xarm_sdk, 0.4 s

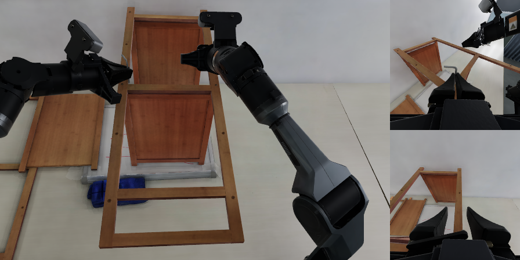R 443 -114 389, 81 4 -59, 4 -100 -1, 41. L 376 80 395, 52 -76 -40, -82 -57 1, 3. Camera -122 1 860, 59 -10 -80, -6 -99 8
right.set_servo_cartesian([442.7, -114.3, 389.0, -179.4, -54.1, 1.9])
right.set_gripper_position(351)
left.set_servo_cartesian([375.7, 80.3, 394.8, 178.2, -66.7, -53.9])
left.set_gripper_position(26)

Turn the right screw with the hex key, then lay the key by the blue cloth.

right.set_servo_cartesian([398.6, -88.6, 424.0, -179.6, -57.0, 14.5])
right.set_gripper_position(357)
left.set_servo_cartesian([361.1, 63.4, 416.1, 181.5, -68.4, -53.4])
left.set_gripper_position(0)
